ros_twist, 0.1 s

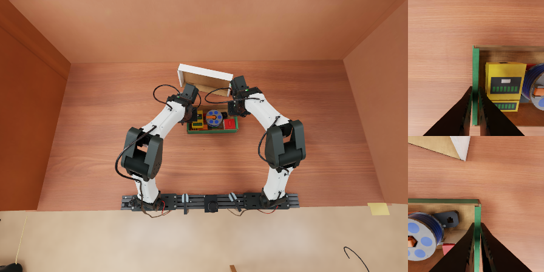R 421 -137 48, 20 1 -98, 2 -100 0, 10. L 388 104 50, 20 0 -98, 2 -100 1, 10. Camera 39 25 878, 30 0 -95, -1 -100 0

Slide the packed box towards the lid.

right_twist: {linear: {x: 0.001, y: 0.006, z: 0.000}, angular: {x: -0.02, y: 0.05, z: 0.00}}
right_gripper: {position: 0.019}
left_twist: {linear: {x: -0.006, y: 0.000, z: 0.001}, angular: {x: 0.01, y: 0.05, z: -0.02}}
left_gripper: {position: 0.019}
